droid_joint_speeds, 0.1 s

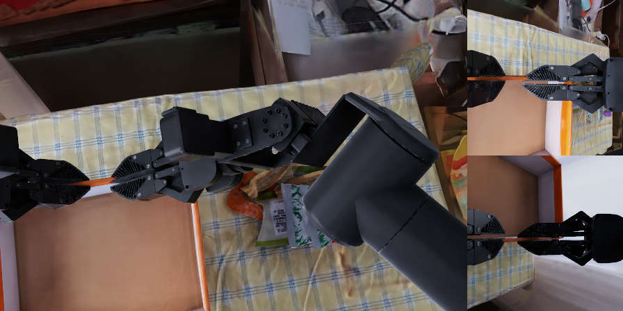R joints -12 -11 38 -90 15 18 56, 362 136 109, 2 82 -58, 100 0 3, 6. L joints -22 61 -49 -97 12 6 -52, 361 194 109, 2 -64 -77, -100 0 -3, 6. Camera 150 32 915, 26 -4 -96, -15 -99 0

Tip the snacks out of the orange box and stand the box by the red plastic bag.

[-0.08, 0.09, 0.03, 0.44, -0.01, -0.25, -0.07, 1.00, -0.01, -0.21, -0.06, 0.37, -0.10, -0.17, -0.04, 1.00]
